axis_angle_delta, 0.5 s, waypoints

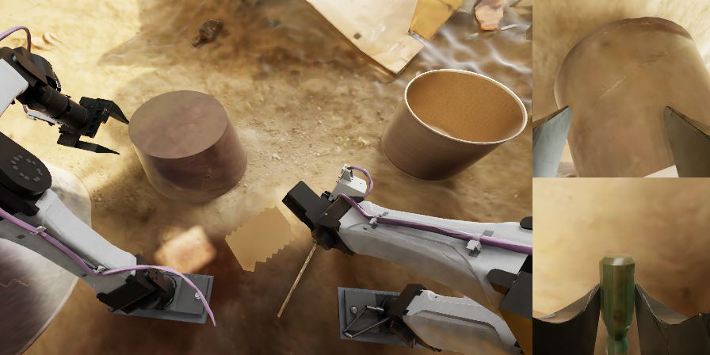R 196 -131 55, 46 -26 -85, -46 -89 3, 30. L 370 452 177, 19 1 -98, 97 -17 19, 87. Camera 48 -18 647, 42 10 -90, 8 -99 -7

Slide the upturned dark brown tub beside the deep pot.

right position: -1.5 -0.3 -2.7; rotation: -0.01 -0.40 -0.92 3.2; gripper: 0.0
left position: -0.4 0.4 -6.9; rotation: -0.23 0.41 0.88 15.1
